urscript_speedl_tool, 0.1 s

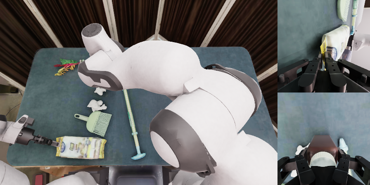R -155 735 392, 0 100 0, 100 0 -4, 57. L -411 817 57, 83 51 -23, 52 -85 -4, 5. Camera 850, 0 93 38, 100 0 0

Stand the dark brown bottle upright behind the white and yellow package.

speedl(in_tool([0.000, 0.000, 0.000, 0.00, 0.00, 0.00]), a=5) # right
rq_move(203) # right
speedl(in_tool([0.003, 0.002, 0.003, 0.00, 0.00, 0.00]), a=5) # left
rq_move(255) # left
